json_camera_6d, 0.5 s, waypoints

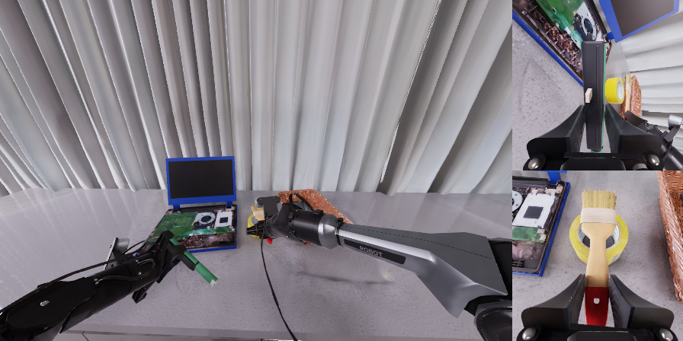R 38 210 509, -16 45 88, 98 -4 20, 27. L -207 223 386, 34 15 93, 43 -90 -1, 23. Camera 472, 0 -93 -37
{"right": {"position": [0.038, 0.210, 0.509], "rotation": [-0.129, -0.890, 0.437, 0.979, -0.044, 0.198], "gripper": 0.027}, "left": {"position": [-0.207, 0.223, 0.386], "rotation": [-0.836, -0.404, 0.372, 0.430, -0.903, -0.014], "gripper": 0.023}}

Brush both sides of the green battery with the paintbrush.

{"right": {"position": [0.037, 0.194, 0.512], "rotation": [-0.167, -0.915, 0.367, 0.972, -0.090, 0.216], "gripper": 0.000}, "left": {"position": [-0.207, 0.224, 0.386], "rotation": [-0.835, -0.406, 0.372, 0.432, -0.902, -0.014], "gripper": 0.000}}
